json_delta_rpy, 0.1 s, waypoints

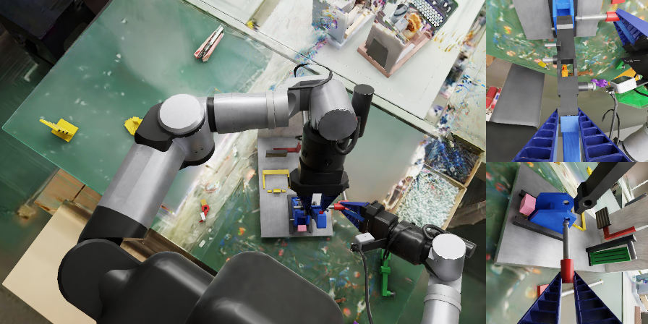R 414 -110 77, 2 86 -51, 58 40 71, 17. L 323 -36 261, -41 -28 -87, 55 -83 1, 26. Camera 118 25 1130, 24 15 -96, 53 -85 0

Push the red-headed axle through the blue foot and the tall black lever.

{"right": {"position": {"x": 0.4, "y": 0.5, "z": -0.2}, "grip": 0.00}, "left": {"position": {"x": -0.5, "y": -0.1, "z": -2.7}, "rotation": {"roll": 0.7, "pitch": 0.0, "yaw": -0.1}, "grip": 0.00}}
